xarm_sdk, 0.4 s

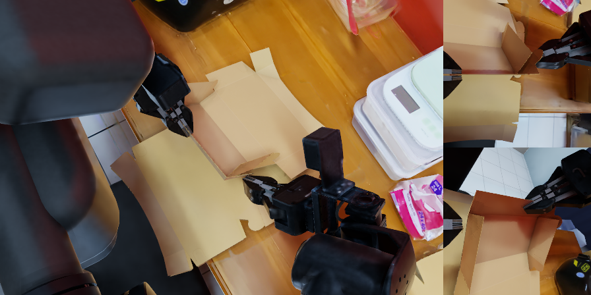R 250 -69 167, -41 70 -59, 89 16 -42, 0. L 196 71 182, 18 -51 -84, -98 -19 -10, 2. Camera 108 -241 966, 15 30 -94, 89 -45 0
right.set_servo_cartesian([250.5, -68.9, 166.6, -144.2, -43.7, 73.9])
right.set_gripper_position(0)
left.set_servo_cartesian([195.7, 71.3, 181.9, -173.2, -32.5, -83.0])
left.set_gripper_position(15)

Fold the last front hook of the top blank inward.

right.set_servo_cartesian([253.5, -58.5, 169.0, -144.2, -43.7, 73.9])
left.set_servo_cartesian([195.5, 71.3, 181.9, -173.2, -32.5, -83.0])
left.set_gripper_position(0)
